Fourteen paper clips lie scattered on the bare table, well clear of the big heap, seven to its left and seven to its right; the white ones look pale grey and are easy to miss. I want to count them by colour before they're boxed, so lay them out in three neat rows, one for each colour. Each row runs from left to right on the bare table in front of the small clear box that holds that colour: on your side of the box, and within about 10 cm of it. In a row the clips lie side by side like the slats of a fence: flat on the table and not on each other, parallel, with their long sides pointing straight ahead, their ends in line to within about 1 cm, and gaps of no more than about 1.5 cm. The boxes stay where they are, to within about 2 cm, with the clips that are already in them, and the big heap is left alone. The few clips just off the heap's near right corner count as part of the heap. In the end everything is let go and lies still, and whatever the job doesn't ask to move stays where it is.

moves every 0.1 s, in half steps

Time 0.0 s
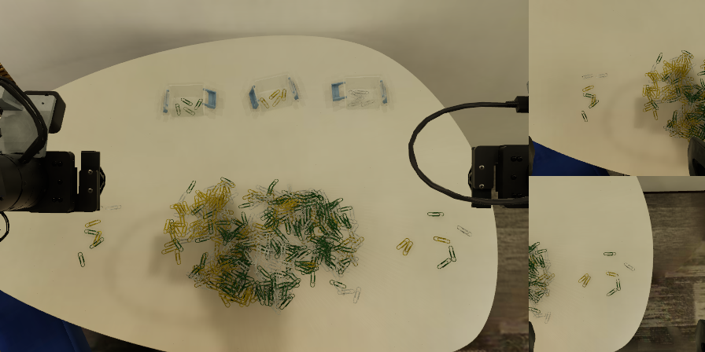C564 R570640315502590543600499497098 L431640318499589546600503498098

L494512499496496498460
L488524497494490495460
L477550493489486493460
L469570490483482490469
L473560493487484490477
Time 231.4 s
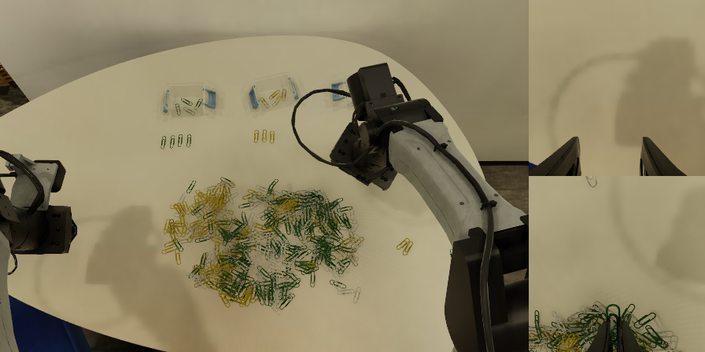C564 R529692346487596525584524452007 L413682316500594533600500498039

R408508552511480505500
R423510544509484505500
R425510540509486505500
R423510540509484505500
R406510546511482505500
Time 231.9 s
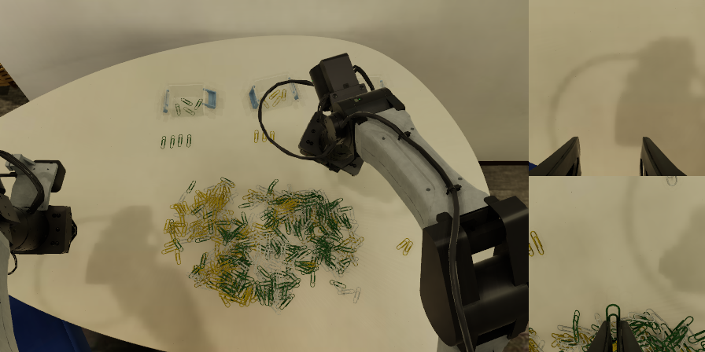C564 R515692353483594529588528462007 L413682316500594533600500498039

R421512538509484505500
R422512534510484503500
R420512535510484503500
R405512542514480504500
R422514530510484503500
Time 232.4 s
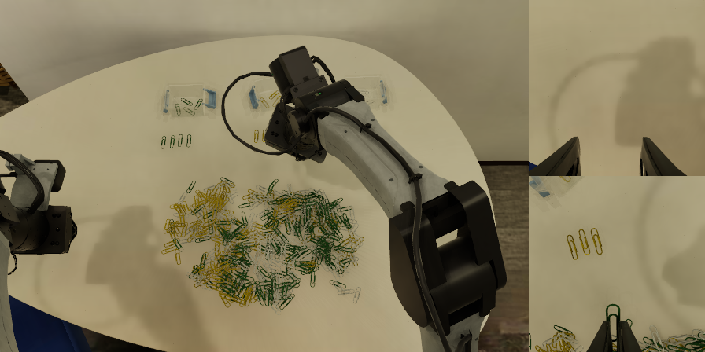C564 R501692358478592532591531472007 L413682316500594533600500498039

R422516528510484501500
R420514531512482501500
R405512538514480502500
R421516525512482499500
R421518523512482499500
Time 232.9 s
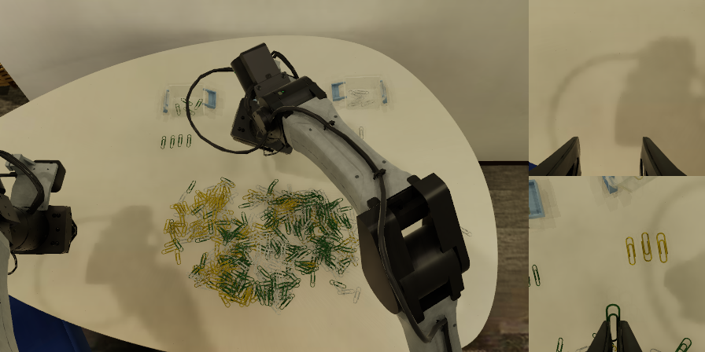C564 R487692362474590536592534482007 L413682316500594533600500498039

R419518523512482499500
R404518532514480500500
R423520522510482499500
R424528516510482497500
R424536514511480495500
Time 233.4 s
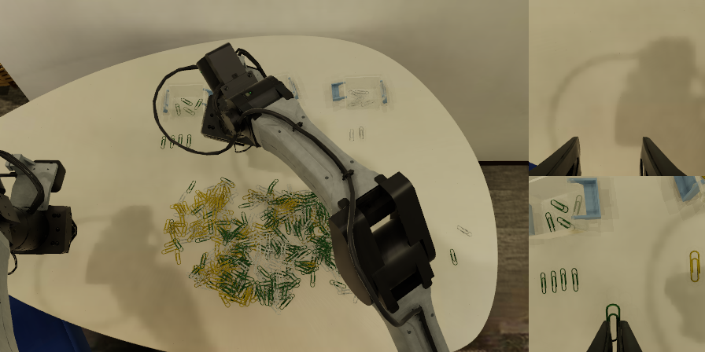C564 R473691367470587540593536493007 L413682316500594533600500498039

R411538520513480495500
R428538512508482497500
R441548505509480495500
R455552505509480493500
R454552511513480493500
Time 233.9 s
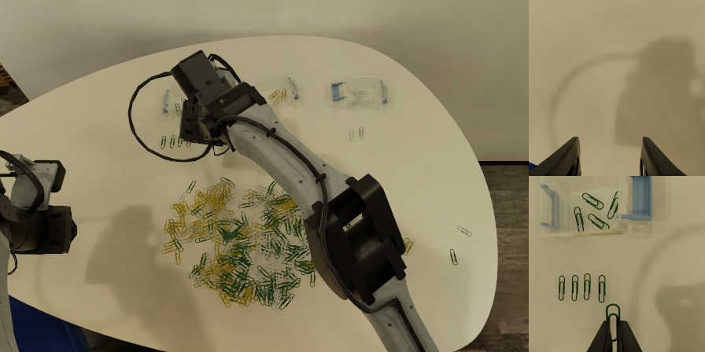C564 R463696369468585541594534503007 L413682316500594533600500498039

R458552511513480495500
R465550506511482495500
R473540507510484497500
R479544506508488499500
R482554502504492498500
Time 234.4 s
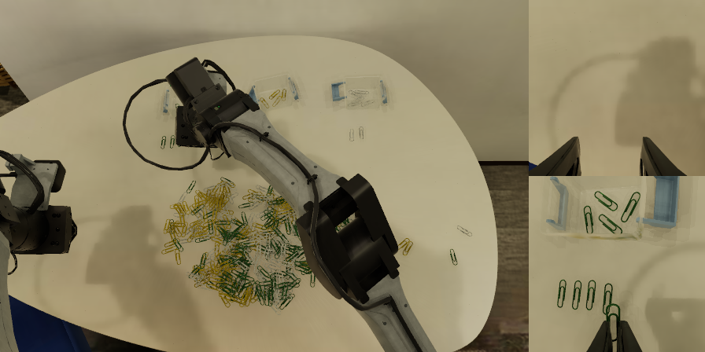C564 R460699370467584543594532511007 L413682316500594533600500498039

R484554500502494498500
R484546502502494498500
R484550500502494498500
R484554498500494498500
R486556496500494498500
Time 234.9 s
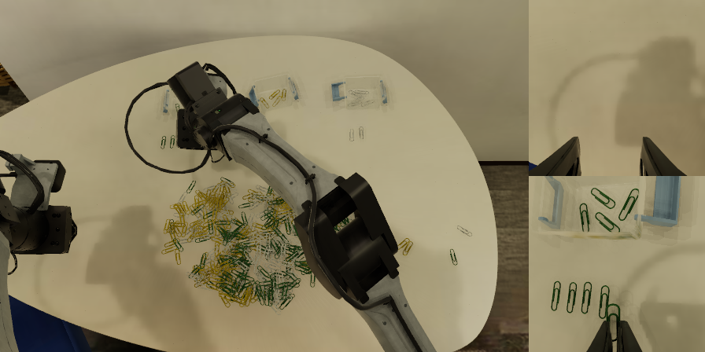C564 R460701370467584544594532511007 L413682316500594533600500498039

R486550496500494498500
R486546496500494498500
R484540498502494498500
R484538498502494498500
R484540498500494498500
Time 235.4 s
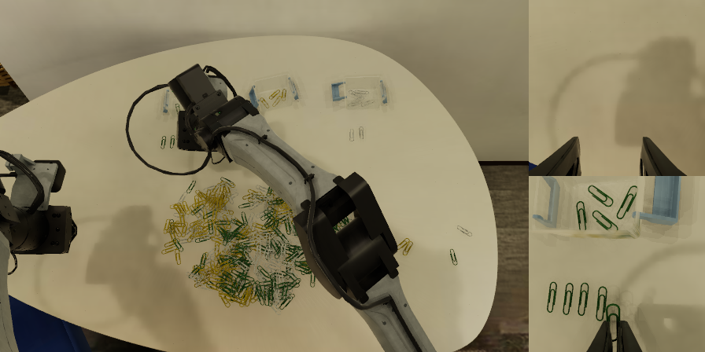C564 R460702370467583544594532511007 L413682316500594533600500498039

R486540496500494498500
R486540496500494498500
R486540496500494498500
R486540496500494498500
R486540496500494498500
R487536494
R491526495
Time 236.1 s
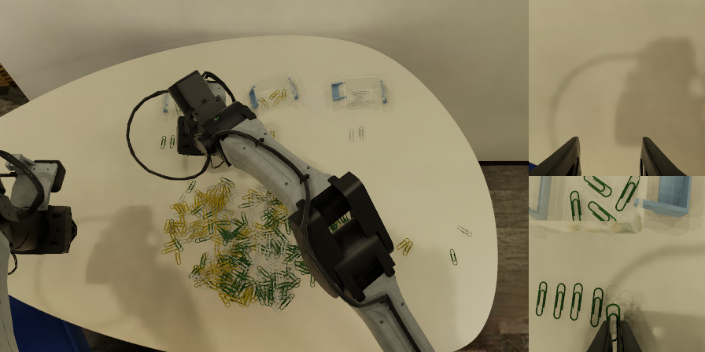C564 R459707370467584543594531513007 L413682316500594533600500498039

R492510497
R496496502
R496494502
R498496502
R498496500
R498496500
R498496500
R498496500
R498496500
R498496500
R498496500
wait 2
R498500500500500500506
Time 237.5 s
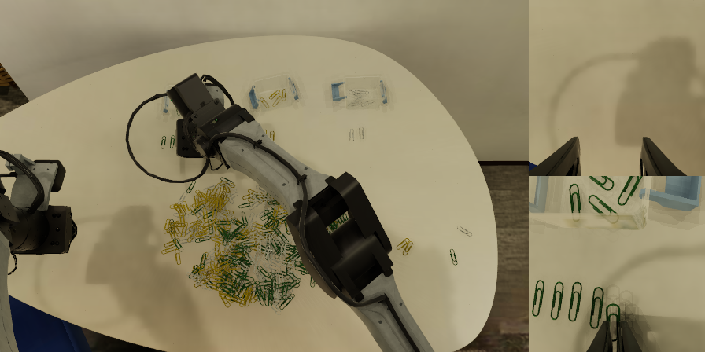C564 R459708370467584543594531514007 L413682316500594533600500498039

R498502500500500500506
hold
R498504500
R502488498498500500522
R504472496498500498522
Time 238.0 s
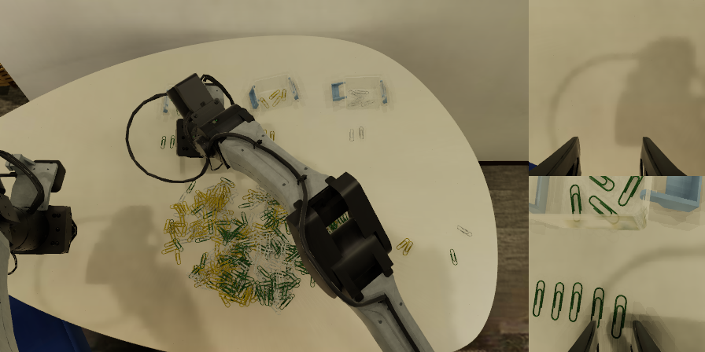C564 R459708370467584543594530513027 L413682316500594533600500498039

R530450483494498495512
R551428474491498493500
R574424464491498493500
R587422457493500493500
R597430461492500495500
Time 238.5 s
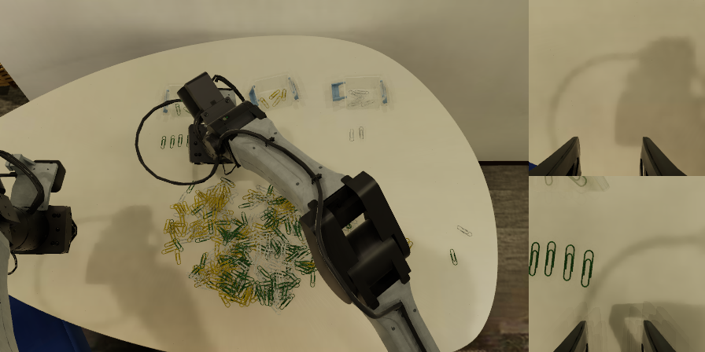C564 R468704363472589537596525513033 L413682316500594533600500498039

R569442478
R565456475496500500500
R568464467494498497500
R583466457492498495500
R563454477
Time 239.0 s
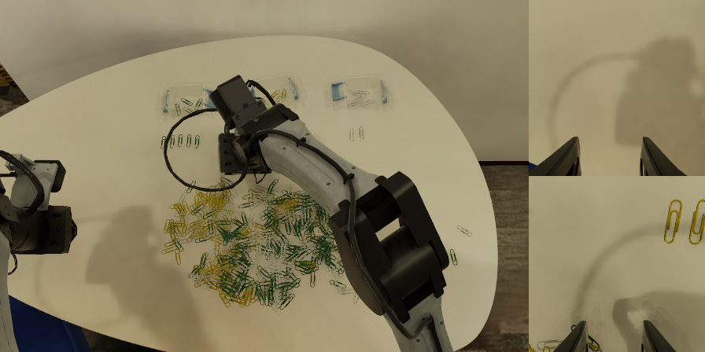C564 R482703356477592531597521512033 L413682316500594533600500498039

R565450477500500500500
R568456471498500500500
R581464459494498497500
R563462475
R565462473498498500500
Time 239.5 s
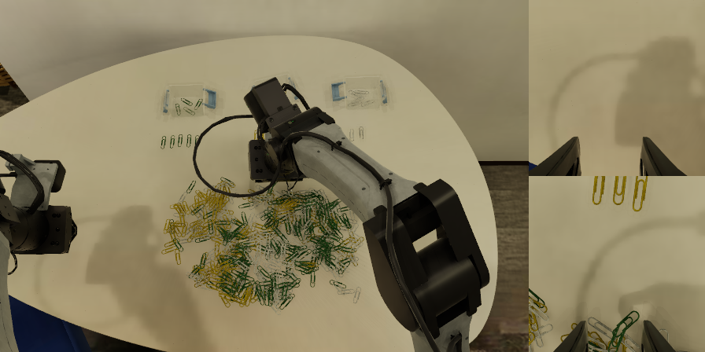C564 R495701350480594528598518511033 L413682316500594533600500498039

R568464467496498498500
R582468455492498497500
R564466469
R566468467494500497500
R569472459492498497500
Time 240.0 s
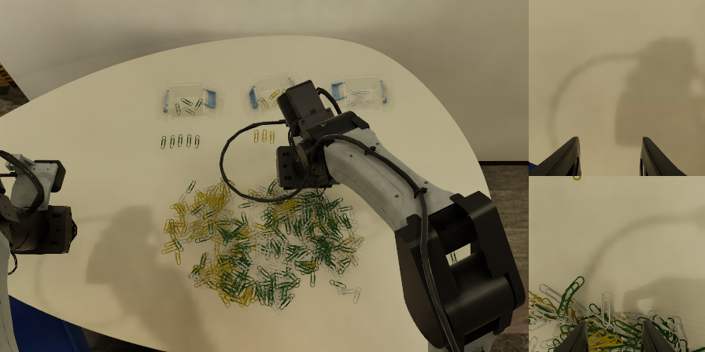C564 R507700345482595524598516511033 L413682316500594533600500498039

R582476449491498495500
R567474459492498497500
R567472461492498497500
R567474457492496497500
R581478445489496495500
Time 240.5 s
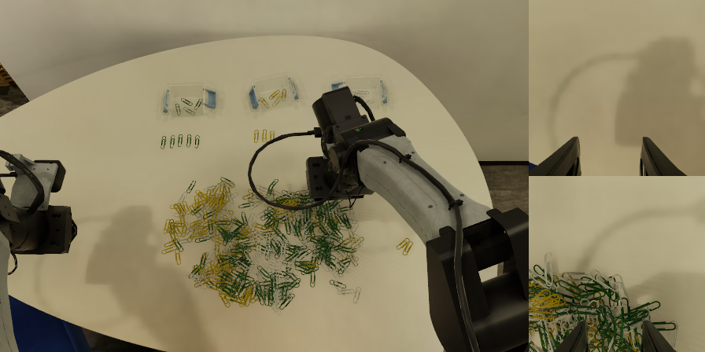C564 R521700338486597519599512511033 L413682316500594533600500498039

R567476455490498497500
R565476455492498497500
R566478451491496495500
R579482442489498495500
R563478455490498497500
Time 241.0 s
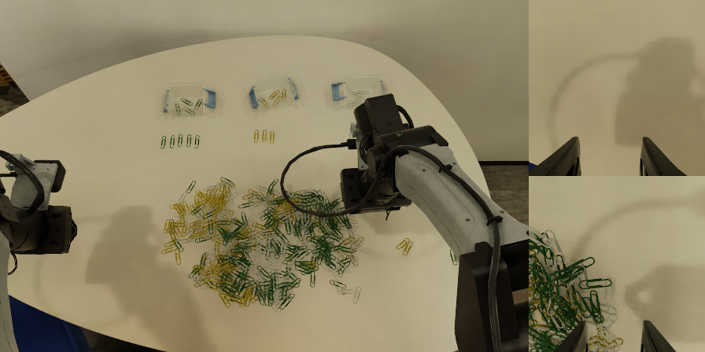C564 R535699332490598514599509510033 L413682316500594533600500498039

R564480453491498495500
R568482449491496495500
R581484441489496495500
R566482451491498495500
R564482451491496495500
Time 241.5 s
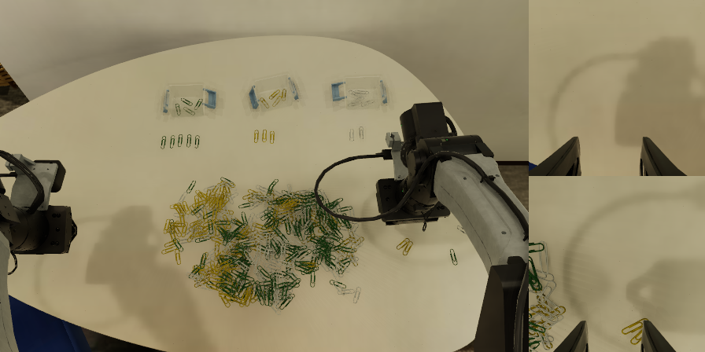C564 R548698326492599511599507509033 L413682316500594533600500498039

R566482447489496493500
R579484438487496492500
R564484447489498495500
R562488447489496495500
R565494443487496494500
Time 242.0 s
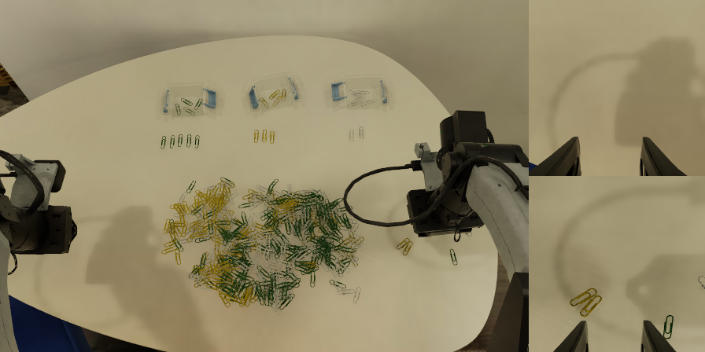C564 R560698320496600506599504510033 L413682316500594533600500498039

R571496440487496492500
R556492448489498495500
R541500454491494495500
R530506461490494497500
R530512463490496497500
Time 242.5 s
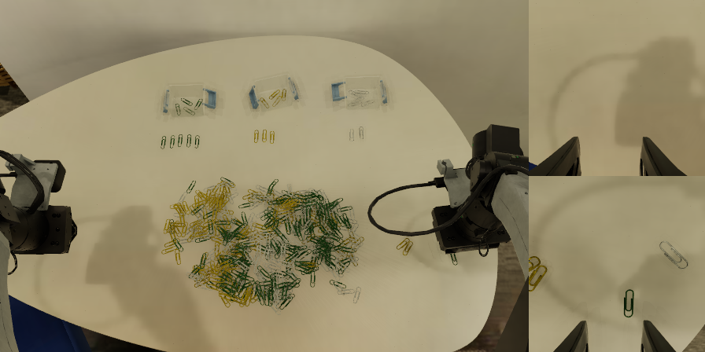C564 R570701314499600500599501512033 L413682316500594533600500498039

R525508473494498497500
R516510482
R508514485
R506514487
R504510486
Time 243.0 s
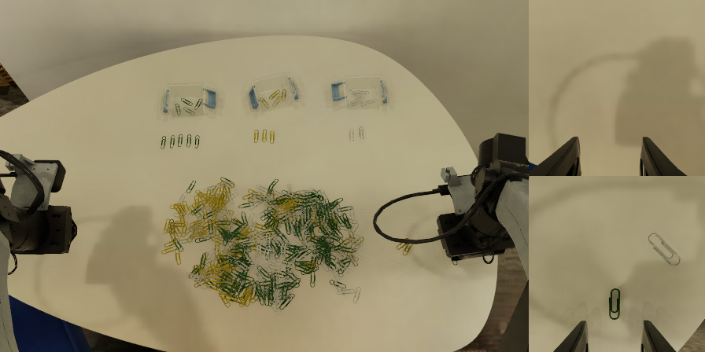C564 R572704313501600501599499513034 L413682316500594533600500498039

R504510486
R504512486494504501500
R504512486494504501500
R502512484494504501500
R502512484494504501500
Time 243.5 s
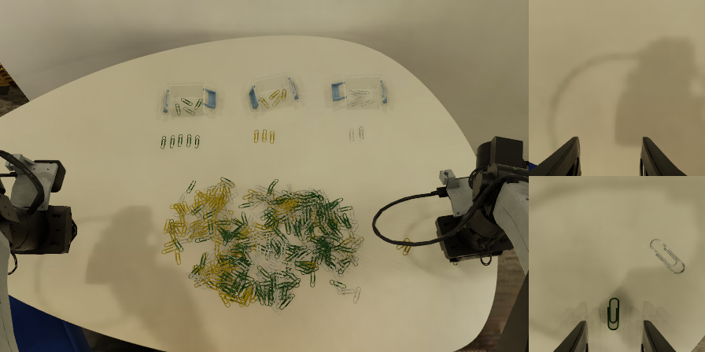C564 R572707313501600501599499514034 L413682316500594533600500498039

R502508484494504501500
R502504486494504501500
R502500486494504501500
R502500484494504501500
R502500484494504501500
R502498484494504501500
R500500482494504501500
R500500482494504501500
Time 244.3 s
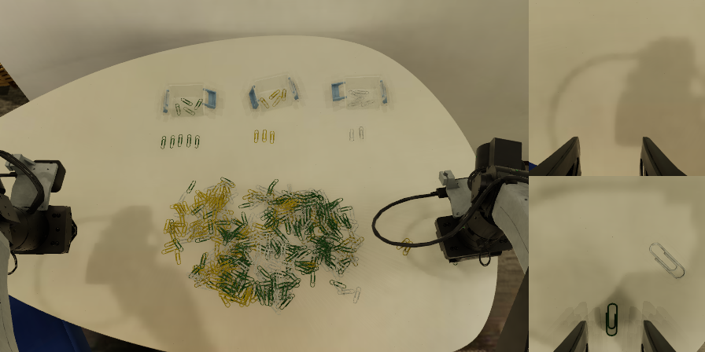C564 R573708313501600501599498514034 L413682316500594533600500498039

R500500482494504501500
R500498484494504501500
R500496484494504503500
R500496484494504503500
R500496484494502503500
R500496486494502503500
R500496486494504503500
R500496486494504503500
R500496486494504503500
R500496484494504501500
R500496484494502503500
R499496488496502502500
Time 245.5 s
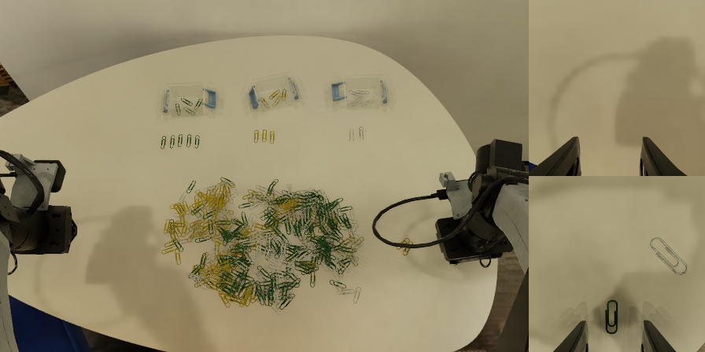C564 R573708312501600500599499513034 L413682316500594533600500498039

R499496490
R499496490
R499496490
R499496490
R499496490
R497502490496504502500
R495508491496506502500
R495514493498506502500
R494520495
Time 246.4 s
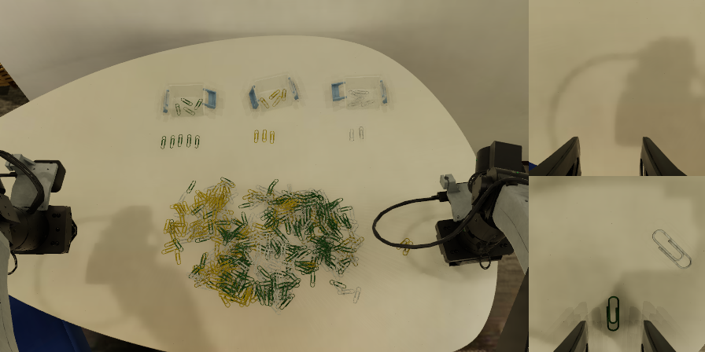C564 R573708311501600499599499512034 L413682316500594533600500498039

R496522498
R498520504
R497518506
R497516506
R497514506
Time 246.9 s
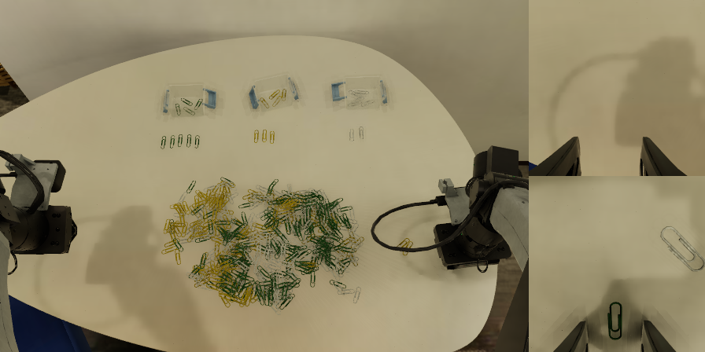C564 R572711310501600498599499511034 L413682316500594533600500498039

R498512504
R498512502
R498514502
R498514502
R498512502
R498512502
R498512502
R498510502500500500473
R498506500500500500473
R498504500500500500487
R498504500
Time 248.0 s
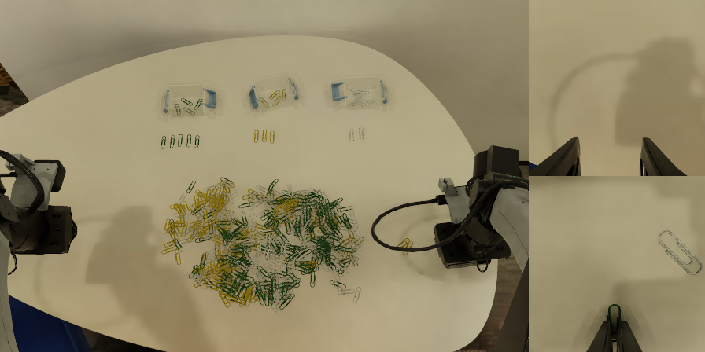C564 R572711311501600499599499511007 L413682316500594533600500498039

R498504500
R498504500
R498504500
R498504500
R500504500
hold
R502486504506500499500
R501470510512500497500
R502454514519500496500
R504438521525500495500
R504440519521500494500
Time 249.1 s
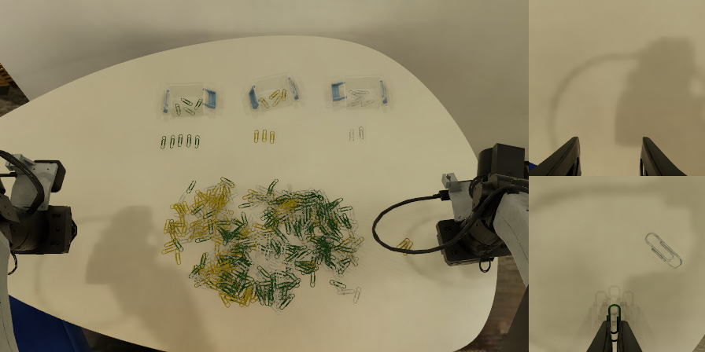C564 R573706312503600506599497511007 L413682316500594533600500498039

R503448510512500497500
R502464504
R501470506
R501472512506500499500
R502472514508500499500
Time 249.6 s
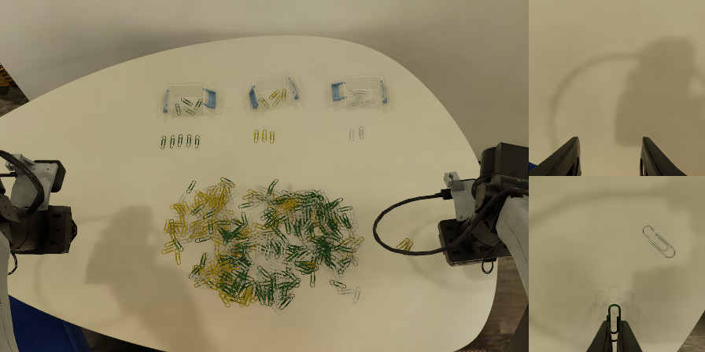C564 R573704311503600507599497511007 L413682316500594533600500498039

R504472517508500497500
R504472517508500497500
R504472517508500497500
R504472517508500499500
R504472517508500499500
R502476514508500499500
R501480508506500499500
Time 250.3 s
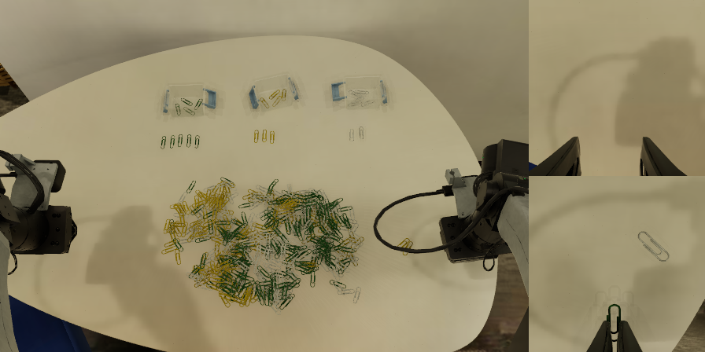C564 R573703312503600508599496511007 L413682316500594533600500498039

R501482508
R501484506
R501484508
R501484508
R501484508
R501484508
R501484508
R501486508
R501490506
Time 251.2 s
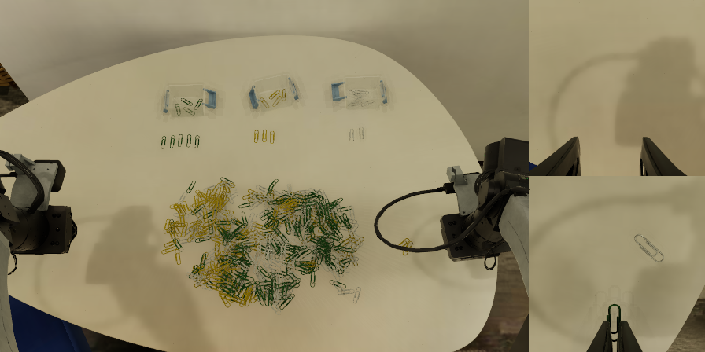C564 R573701313504599510599495511007 L413682316500594533600500498039

R500494502
hold
hold
R498486504
R495474508504500502500
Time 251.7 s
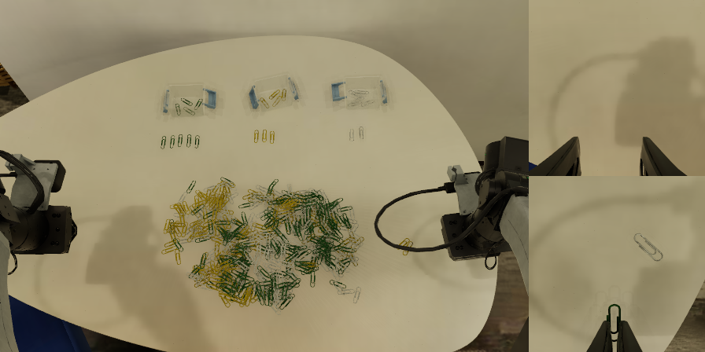C564 R573700313504599510599495510007 L413682316500594533600500498039

R477458530506500505500
R457450545507500507500
R437464557507500511500
R429488557503502512500
R426512552498504514500
